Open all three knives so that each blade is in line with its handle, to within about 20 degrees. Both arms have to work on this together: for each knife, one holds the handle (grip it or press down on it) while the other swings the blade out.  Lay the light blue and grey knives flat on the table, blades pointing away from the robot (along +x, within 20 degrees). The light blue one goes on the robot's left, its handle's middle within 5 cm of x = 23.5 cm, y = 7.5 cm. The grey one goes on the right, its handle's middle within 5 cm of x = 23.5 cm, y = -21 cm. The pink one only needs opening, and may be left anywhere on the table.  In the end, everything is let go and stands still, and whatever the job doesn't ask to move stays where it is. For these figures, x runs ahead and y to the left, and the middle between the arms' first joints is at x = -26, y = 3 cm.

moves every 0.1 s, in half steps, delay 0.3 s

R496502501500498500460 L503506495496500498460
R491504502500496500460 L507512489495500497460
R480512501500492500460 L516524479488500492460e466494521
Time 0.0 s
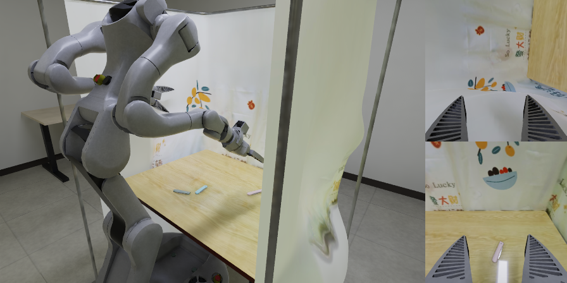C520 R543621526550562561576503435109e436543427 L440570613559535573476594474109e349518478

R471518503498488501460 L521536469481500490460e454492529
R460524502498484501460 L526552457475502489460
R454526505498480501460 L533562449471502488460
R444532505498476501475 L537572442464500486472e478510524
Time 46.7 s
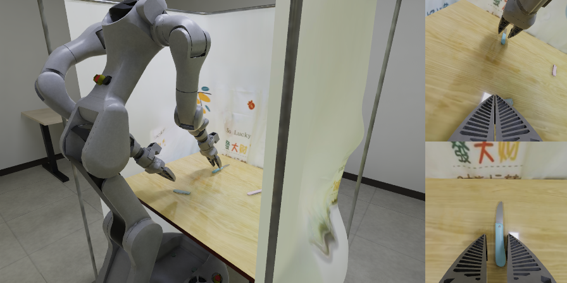C520 R505667601532586541577502436041e463559491 L450659542555574538580466451000e343533496

R431488391508476501500 L503514500489500493500
R426492382512472498500 L502516499488498495500
R424500370513470497500 L500516500488500495500
R423502369515468496500 L502514499488500495500
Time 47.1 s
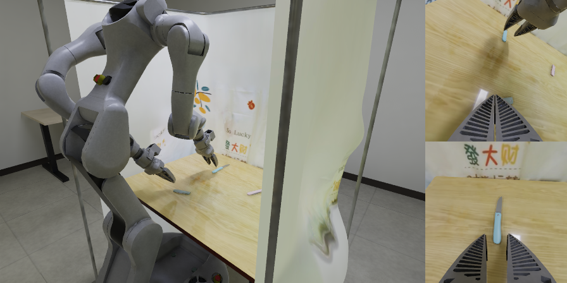C520 R495659588527583549583506445041e461563469 L450661543558574534579460454000e342534498

R423506366518466493500 L500516500488500495500
R420510366519464492500 L502516499488500495500
R423516369519466492500e524432374 L502516499489500496500
R425520375519468492500e515438406 L503514497489498496500
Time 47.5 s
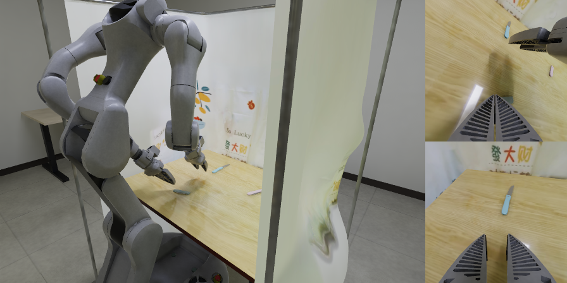C520 R477658562515573567595508469041e465557433 L449664543561575527578452459000e341536501

R429526385518470493500 L502512499490498495500
R433530397518472493500 L502512499490500495500
R451534418518478493500 L500512497492500496500
R460536434515482493500 L502508499493500498500
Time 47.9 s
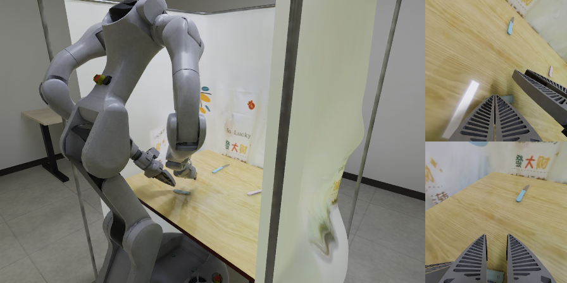C520 R465660543505562578599506489041e469549417 L449666543562575523577448463000e341537503

R479530466510488494500 L502506499494500500500
R491524489507492496500 L503504500
R497512500504494499500
R497504503
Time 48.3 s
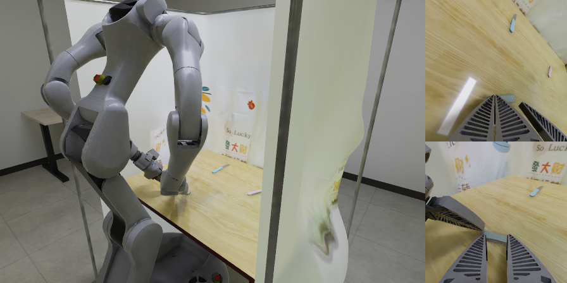C520 R457668529497554584600502503041e470548415 L449668542563575519576445465000e341539504

hold
hold
hold
hold
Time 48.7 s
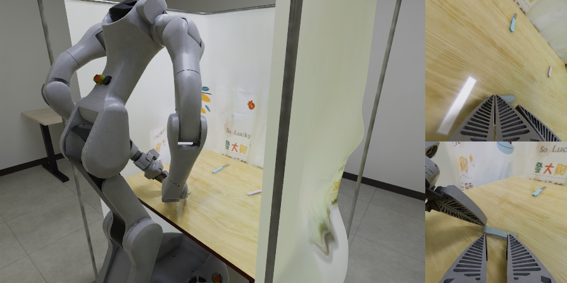C520 R457669529496553585600501504041e469550417 L450668543563575519576445465000e341539505

R498500501500500500460
R500500500500500500460 L501502502
R500500500500500500480 L504502502
L505504503
L505506503
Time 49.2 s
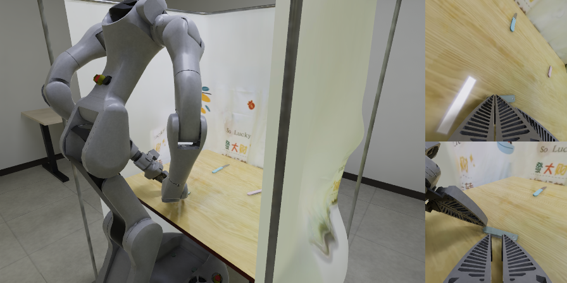C520 R456669530495553585600501504000e469550418 L450668543563575519576445465000e342539505

L505506503499500498500
L504506502
L504506502
L503508500
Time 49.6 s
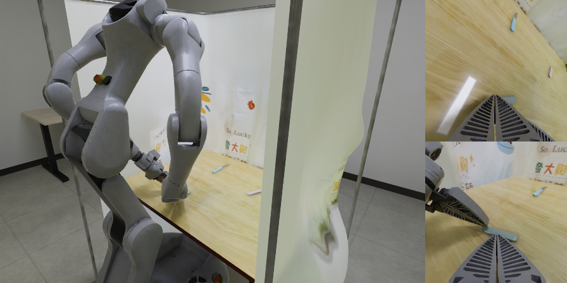C520 R456669530495553585600501504000e469550418 L450669543564575519576444465000e342540506

L504508502
L501506502
L498506501
L496506498
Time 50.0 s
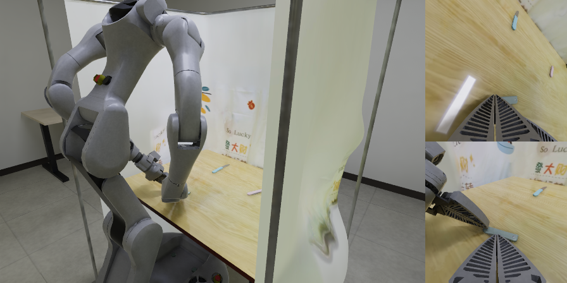C520 R456669530495553585600501504000e469550418 L451671543564575518575444466000e343541506

L493506498
L493508498
L490508498
L490508498
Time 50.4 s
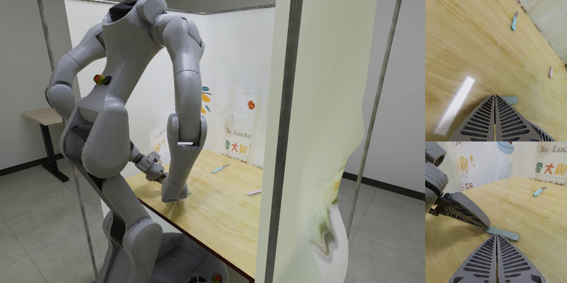C520 R456669530495553585600501504000e469550418 L451671544565574519575443465000e343542507

L490508498
L490508498
L490508498
L490508498
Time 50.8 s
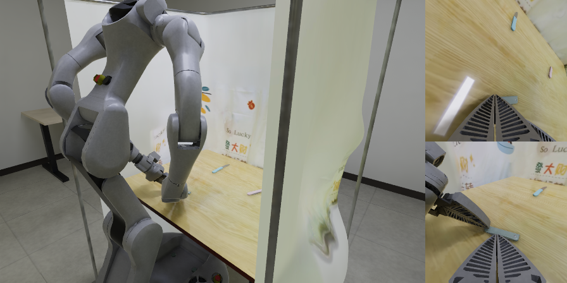C520 R456669530495553585600502505000e469550418 L451671544565574519575443465000e343542507

L490508498
L490508498
L490508498
R500500503 L490508498
R501500504 L490508498
R501500510 L490508498
R503500516 L490508498
R502502521 L490508498
R502502521 L490508498
R504504520 L490508498
R503506516 L490508498
R502510514 L490508498
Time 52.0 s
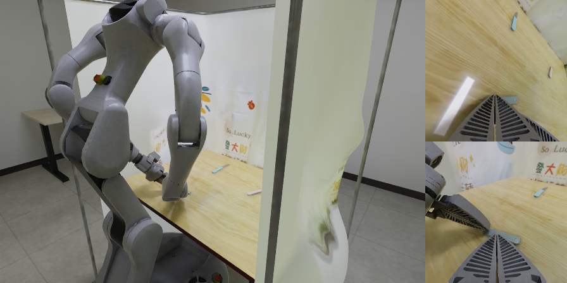C520 R456669533495552585600501505000e469551419 L451671544565574519575443465000e343542507

R499512511 L490508498
R498508510 L490508498
R499504508 L490508498
R498504507 L490508498
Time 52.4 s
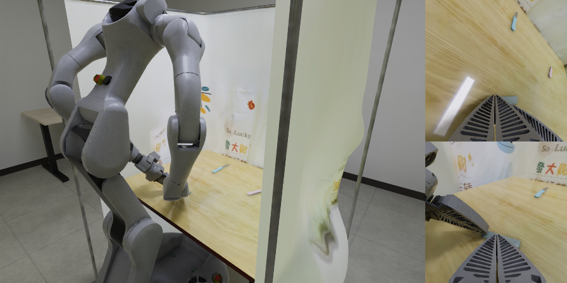C520 R457671535496553585600501505000e468553421 L451671544565574519575443465000e343542507

R497504505 L490508498
R498504504 L490508498
R497506503 L492508496
R498506501 L492508496
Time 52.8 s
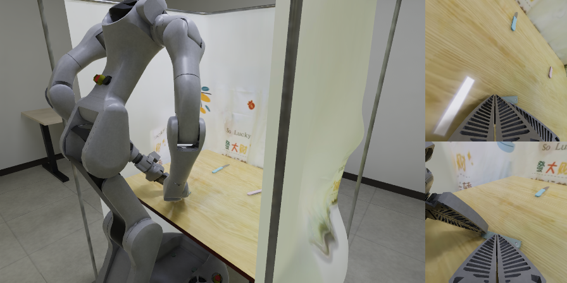C520 R457671536496552585600501504000e468553422 L451671544565574519575443465000e343542507

R497506500 L490508495
R497506500 L492508494
R497504497 L492508494
R497504497 L492508494
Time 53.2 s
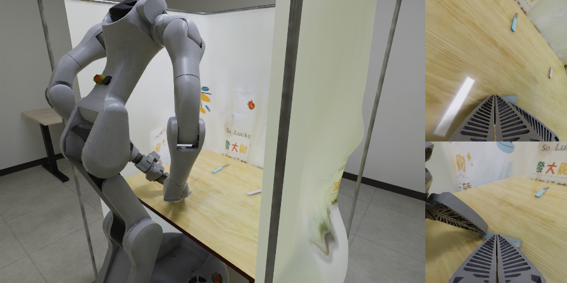C520 R457671537496552585600501504000e468554423 L451671544565574519575443465000e343542507

R497506497 L492508494
R497506497 L492508494
R497504497 L492508494
R497506497 L492508494
R496508495 L492508494
R498508494 L492508494
R498508491 L492508494
R497508487 L492508494
R497508484 L492508494
R499508480 L492508494
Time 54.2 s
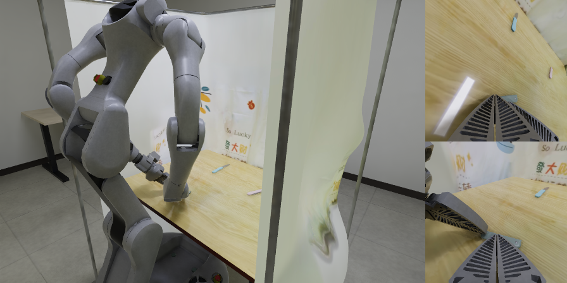C520 R457671537496552586600501504000e468554423 L451671544565574519575443465000e343542507

R500508479 L492508494
R502508477 L492508494
R503508476 L492508494
R505508475 L492508494
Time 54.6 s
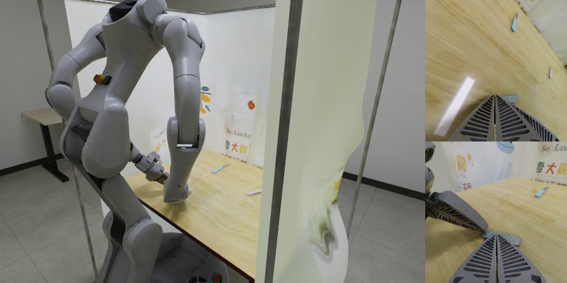C520 R457671535495551586600501505000e468554423 L451671544565574519575443465000e343542507

R506506476 L492508494
R509506477 L492508494
R512506477 L492508494
R510506484 L492508494
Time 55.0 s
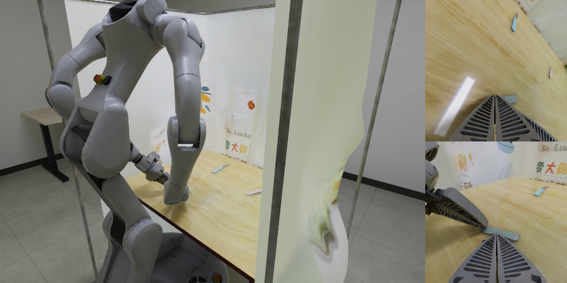C520 R458672531495552585600501505000e469553422 L451671544565574519575443465000e343542507

R506506492 L492508494
R503506495 L492508494
R503506495 L492508494
R503506495 L492508494
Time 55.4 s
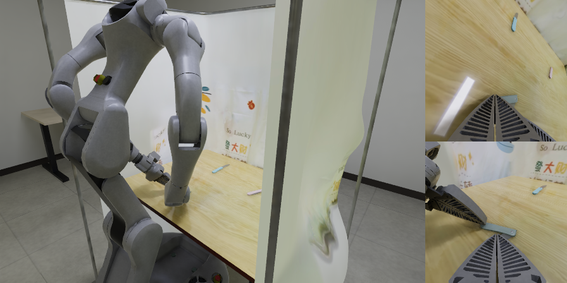C520 R458672530495552585600501505000e469552421 L451671544565574519575443465000e343542507

R505504496 L492508494
R505504496 L492508494
R503506495 L492508494
R503506495 L492508494
R503496497 L492508494
R500488500 L492508494
R491488511 L492508494
R483494520 L492508494
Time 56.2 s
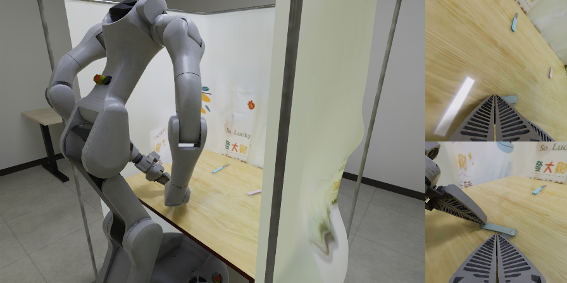C520 R458671530495552585600501505000e469552421 L451671544565574519575443465000e343542507

R482500531 L492508494
R484504537 L492508494
R495508528 L492508494
R498510513 L492508494
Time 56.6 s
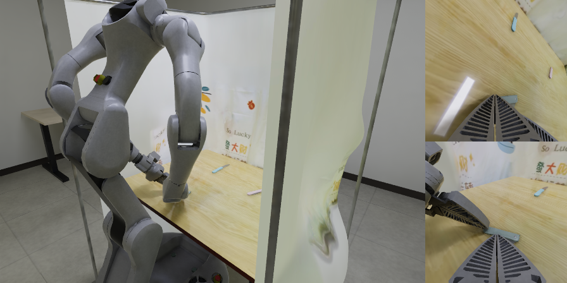C520 R455670534495553585600502505000e468552421 L451671544565574519575443465000e343542507

R498506504 L492508494
R500502503 L492508494
R499500498 L492508494
R498500494 L492508494
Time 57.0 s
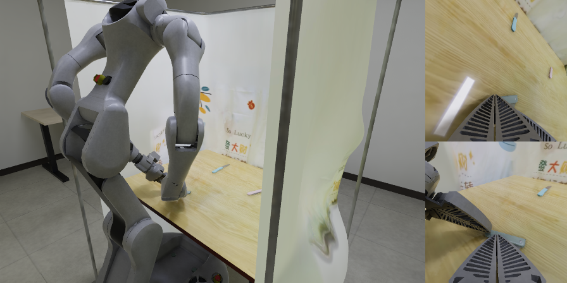C520 R455672536495553585600501504000e467553423 L451671544565574519575443465000e343542507

R499500490 L492508494
R501500486 L492508494
R501500483 L492508494
R504502480 L492508494
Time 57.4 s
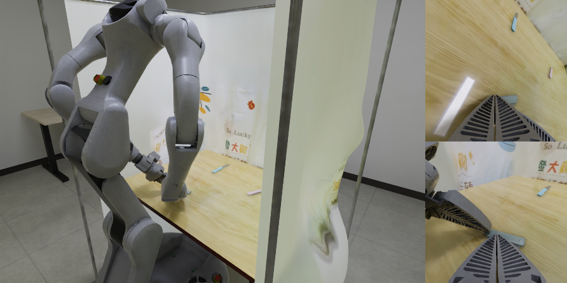C520 R455672536495552585600501505000e467554423 L451671544565574519575443465000e343542507

R510502481 L492508494
R514500480 L492508494
R517500480 L492508494
R521502482 L492508494
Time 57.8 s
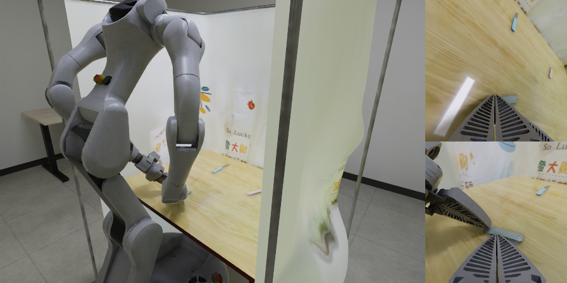C520 R456672532495552585600501505000e468553422 L451671544565574519575443465000e343542507

R525502484 L492508494
R528502484 L492508494
R531502487 L492508494
R532502488 L492508494
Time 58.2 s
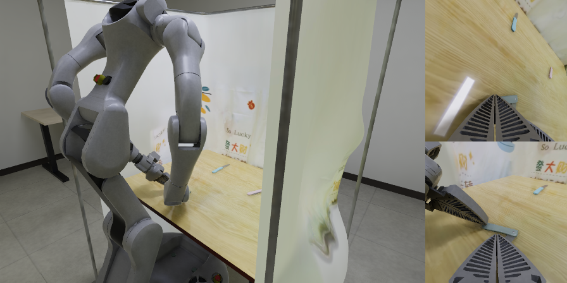C520 R459672529495552585600501505000e470552420 L451671544565574519575443465000e343542507

R533502490 L492508494
R535500491 L492508494
R534500497 L492508494
R534498500 L492508494
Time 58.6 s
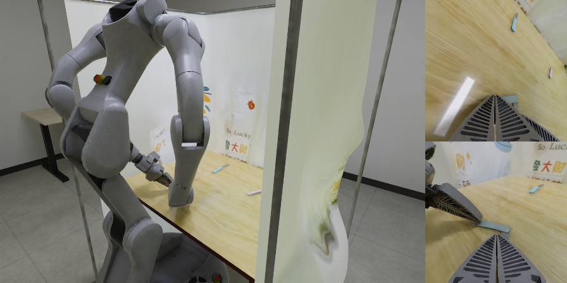C520 R464672527495553585600501505000e472552419 L451671544565574519575443465000e343542507

R535496507 L492508494
R535496510e504502505 L492508494
R533498514e502504506 L492508494
R522502510 L492508494
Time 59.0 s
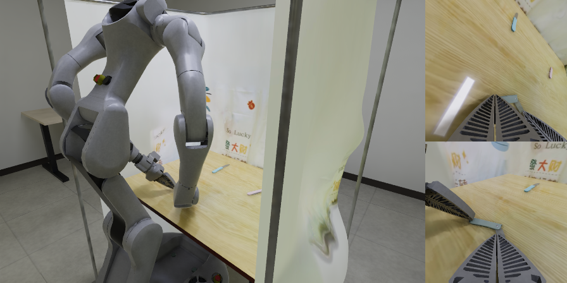C520 R468672526495553585600502505000e474551419 L451671544565574519575443465000e343542507

R519502513 L492508494
R524500519 L492508494
R523500517 L492508494
R519502516 L492508494
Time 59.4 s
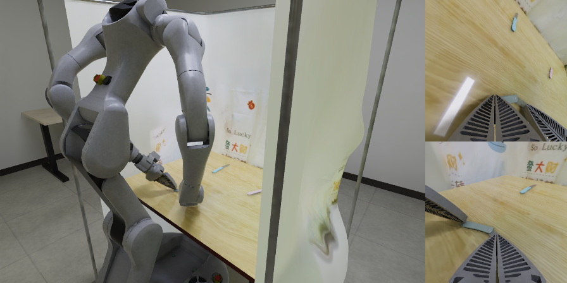C520 R473671529495552585600502505000e475552419 L451671544565574519575443465000e343542507

R515502511 L492508494
R511502507 L492508494
R510502502 L492508494
R508502501 L492508494
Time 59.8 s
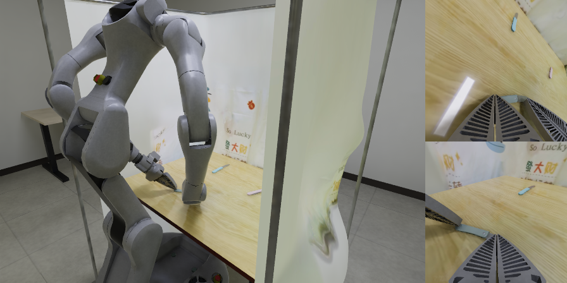C520 R475671532495552585600501505000e476552420 L451671544565574519575443465000e343542507

R508502501 L492508494
R508502501 L492508494
R508502501 L492508494
R508502501 L492508494
R507502502 L492508494
R506502500 L492508494
R506502500 L492508494
R506502500 L492508494
R488502495 L492508494
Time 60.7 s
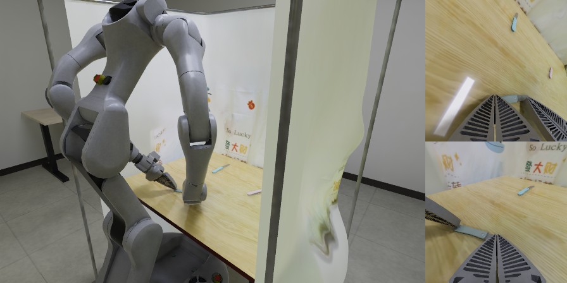C520 R476671532495552585600502505000e476552420 L451671544565574519575443465000e343542507

R470502489 L492508494
R448502494 L492508494
R427502504 L492508494
R445502513 L492508494
R476498518 L492508494
R491496518 L492508494
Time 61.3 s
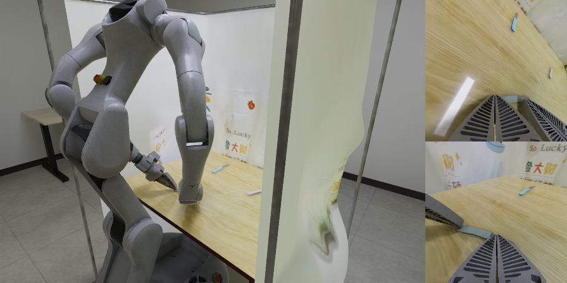C520 R469672532496553585600501504000e473553420 L451671544565574519575443465000e343542507

R497494521 L492508494
R498496525 L492508494
R499496530 L492508494
R497496537 L492508494
